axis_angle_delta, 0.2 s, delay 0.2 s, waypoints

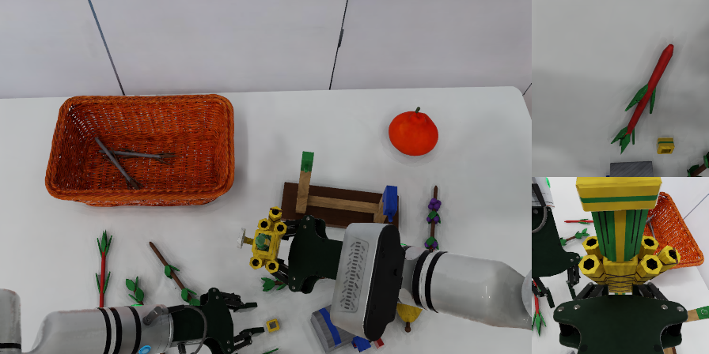R 343 -18 184, 40 72 -56, 91 -23 35, 24. L 283 13 64, 21 -76 -62, 96 26 1, 29. Camera 110 -6 764, 50 -1 -87, -2 -100 0

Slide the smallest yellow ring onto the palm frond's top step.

right position: 0.0 0.0 0.0; rotation: 0.31 0.74 -0.60 0.5; gripper: 0.0
left position: -0.3 -0.3 -1.4; rotation: -0.43 -0.24 0.87 0.4; gripper: 2.8
